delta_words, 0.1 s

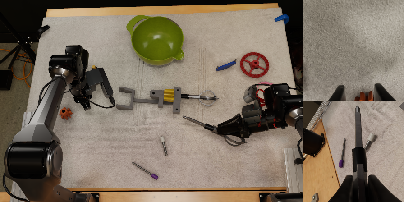R 149 836 240, -90 42 -6, 30 72 62, 14. L -292 893 380, -18 98 5, 40 12 -91, 26. Camera 968, -6 93 37, 100 7 0

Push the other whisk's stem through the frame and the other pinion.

R right 0 tipaway 0 close 14 L left 36 down 4 near 19 tipnear 5 ccw 5 tipleft 2 open 1
